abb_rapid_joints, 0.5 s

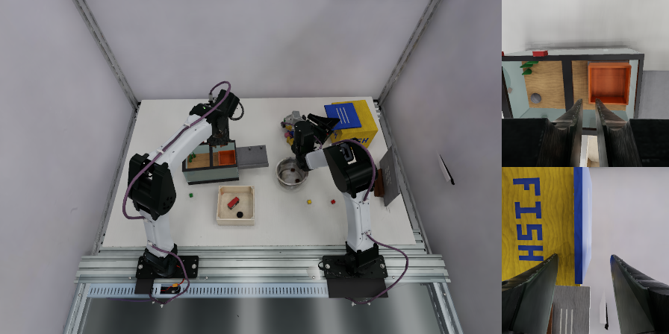R joints 21 127 66 52 60 -78, 503 -284 132, 78 -62 -8, 1 -11 99, 55. L joints -28 110 99 -56 -20 -28, 399 146 165, 50 13 -86, 10 -99 -9, 11. Camera -177 15 966, 51 2 -86, 0 -100 -2
T_ROB_R: MoveAbsJ [21.2,127.3,65.9,51.6,59.7,-77.7], vmax, fine, tool0;
T_ROB_R: g_MoveTo 55.0;
T_ROB_L: MoveAbsJ [-28.1,109.9,98.9,-56.0,-20.2,-27.7], vmax, fine, tool0;
T_ROB_L: g_MoveTo 11.3;

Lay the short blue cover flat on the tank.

T_ROB_R: MoveAbsJ [21.2,126.3,65.9,51.9,59.7,-77.7], vmax, fine, tool0;
T_ROB_R: g_MoveTo 56.2;
T_ROB_L: g_MoveTo 11.0;
